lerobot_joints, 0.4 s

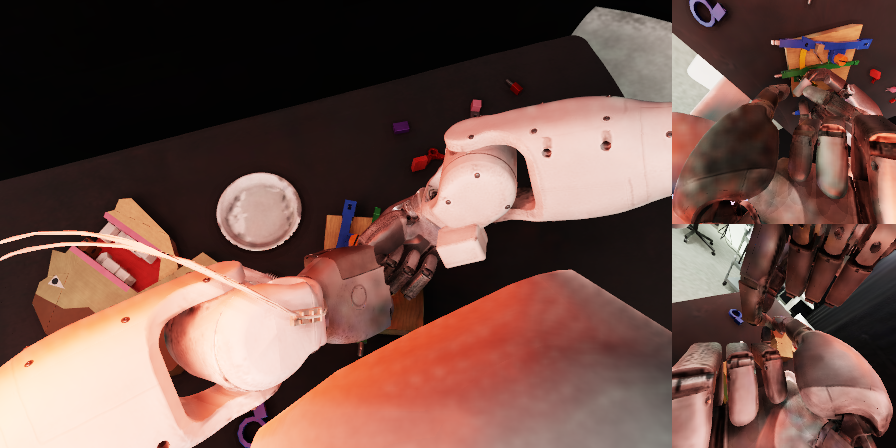R joints 97 -40 -29 99 22 9 -35, 329 4 184, -46 89 -3, 6 7 100, 7, tips -46 -86 191, -46 -102 194, -28 -77 96, -8 -81 89, 9 -88 81. L joints 110 -45 -27 125 -130 12 12, 306 2 192, 27 -2 -96, 20 -98 8, 22, tips -53 77 194, -50 108 194, -29 79 95, -10 81 92, 9 87 82. Camera 186 62 801, 34 -14 -93, -37 -93 0
{"right_j1.pos": 96.7, "right_j2.pos": -40.2, "right_j3.pos": -28.8, "right_j4.pos": 98.6, "right_j5.pos": 22.1, "right_j6.pos": 9.5, "right_j7.pos": -34.9, "right_grip.pos": 7, "right_thumb_x.pos": -45.6, "right_thumb_y.pos": -85.8, "right_thumb_z.pos": 191.3, "right_index_x.pos": -45.6, "right_index_y.pos": -101.6, "right_index_z.pos": 193.7, "right_middle_x.pos": -28.1, "right_middle_y.pos": -76.7, "right_middle_z.pos": 96.2, "right_ring_x.pos": -8.0, "right_ring_y.pos": -81.2, "right_ring_z.pos": 89.4, "right_little_x.pos": 9.5, "right_little_y.pos": -88.5, "right_little_z.pos": 80.7, "left_j1.pos": 110.2, "left_j2.pos": -44.9, "left_j3.pos": -26.8, "left_j4.pos": 125.4, "left_j5.pos": -129.7, "left_j6.pos": 12.1, "left_j7.pos": 12.3, "left_grip.pos": 23, "left_thumb_x.pos": -52.6, "left_thumb_y.pos": 76.5, "left_thumb_z.pos": 193.9, "left_index_x.pos": -49.7, "left_index_y.pos": 107.6, "left_index_z.pos": 193.6, "left_middle_x.pos": -28.7, "left_middle_y.pos": 78.7, "left_middle_z.pos": 95.3, "left_ring_x.pos": -9.7, "left_ring_y.pos": 80.8, "left_ring_z.pos": 91.6, "left_little_x.pos": 8.8, "left_little_y.pos": 87.5, "left_little_z.pos": 81.6}

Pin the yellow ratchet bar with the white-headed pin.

{"right_j1.pos": 96.7, "right_j2.pos": -40.2, "right_j3.pos": -28.8, "right_j4.pos": 98.6, "right_j5.pos": 22.1, "right_j6.pos": 9.5, "right_j7.pos": -34.9, "right_grip.pos": 0, "right_thumb_x.pos": -45.8, "right_thumb_y.pos": -85.4, "right_thumb_z.pos": 191.6, "right_index_x.pos": -45.6, "right_index_y.pos": -101.6, "right_index_z.pos": 193.7, "right_middle_x.pos": -28.0, "right_middle_y.pos": -76.6, "right_middle_z.pos": 96.3, "right_ring_x.pos": -8.0, "right_ring_y.pos": -81.2, "right_ring_z.pos": 89.5, "right_little_x.pos": 9.5, "right_little_y.pos": -88.5, "right_little_z.pos": 80.7, "left_j1.pos": 109.8, "left_j2.pos": -44.6, "left_j3.pos": -27.1, "left_j4.pos": 124.3, "left_j5.pos": -130.3, "left_j6.pos": 11.4, "left_j7.pos": 12.5, "left_grip.pos": 25, "left_thumb_x.pos": -52.5, "left_thumb_y.pos": 76.8, "left_thumb_z.pos": 193.8, "left_index_x.pos": -49.5, "left_index_y.pos": 107.2, "left_index_z.pos": 193.5, "left_middle_x.pos": -28.7, "left_middle_y.pos": 78.7, "left_middle_z.pos": 95.3, "left_ring_x.pos": -9.7, "left_ring_y.pos": 80.8, "left_ring_z.pos": 91.6, "left_little_x.pos": 8.8, "left_little_y.pos": 87.5, "left_little_z.pos": 81.6}
